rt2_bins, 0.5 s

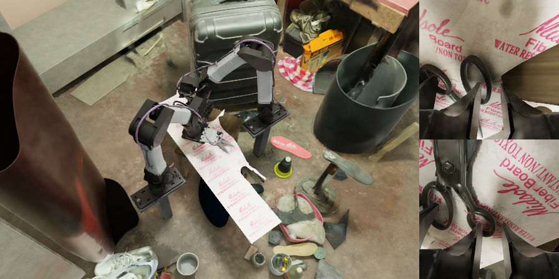R -130 -29 295, 0 27 -96, 52 -82 -23, 24. L -169 54 294, -7 -21 -98, -26 95 -18, 25. Camera 553 -438 1566, -42 31 -85, 59 80 0

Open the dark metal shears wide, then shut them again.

0 128 128 128 128 128 128 255 129 127 127 129 127 128 255
